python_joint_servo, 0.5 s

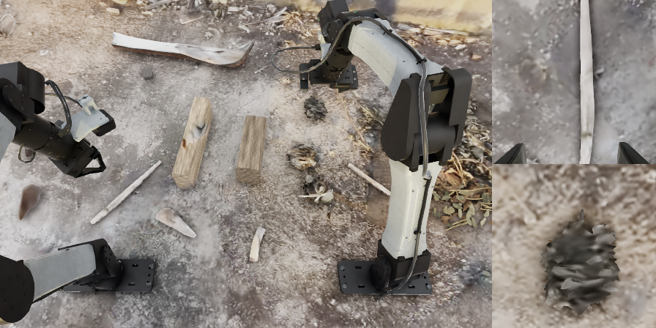R joints 13 126 113 -64 2 12, 473 -203 99, 24 2 -97, 2 -100 -2, 97. L joints 14 70 64 -77 11 53, 213 329 163, 17 -15 -97, -64 -77 1, 47. Camera -80 -6 711, 46 1 -89, 1 -100 -1
right.servo_j([0.235, 2.199, 1.977, -1.111, 0.032, 0.214])
right.gripper.move(0.097)
left.servo_j([0.238, 1.221, 1.126, -1.339, 0.190, 0.919])
left.gripper.move(0.047)

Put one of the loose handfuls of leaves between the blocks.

right.servo_j([0.277, 2.355, 2.057, -1.159, 0.181, 0.961])
right.gripper.move(0.098)
left.gripper.move(0.046)
